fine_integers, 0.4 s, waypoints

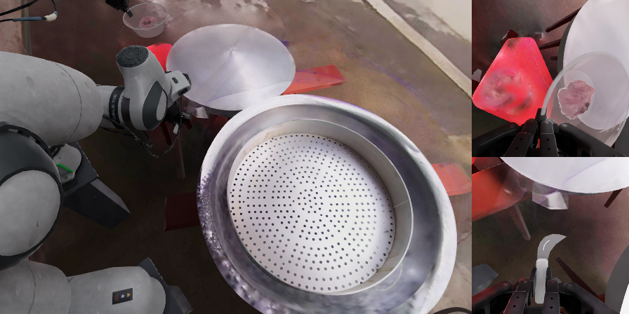R 406 61 206, 18 13 -97, 63 -78 1, 17. L 555 644 265, 22 -40 -89, 45 -77 46, 3. Camera 227 -464 902, 31 37 -88, 77 -64 0
40620,6130,20589,-28849,-10199,-3355,1674,55541,64414,26480,25844,6925,1585,295

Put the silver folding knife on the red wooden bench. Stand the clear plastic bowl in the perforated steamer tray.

40688,24145,16778,-29279,-8464,-3820,0,55560,64420,26465,25854,6891,1585,49
